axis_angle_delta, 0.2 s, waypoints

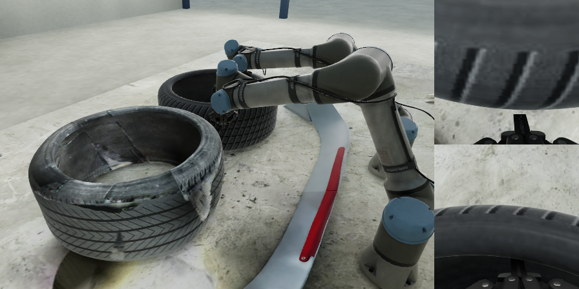R 794 -592 203, 1 -69 -72, -100 4 -5, 0. L 690 -73 163, 17 -29 -94, -86 -50 0, 0. Camera 201 1022 788, 37 -78 -51, -90 -43 0

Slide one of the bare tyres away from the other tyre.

right position: 0.0 -0.2 0.2; rotation: -0.97 0.12 -0.19 0.3
left position: 0.0 -0.1 -0.2; rotation: 0.42 0.90 -0.14 0.2; gripper: 0.0
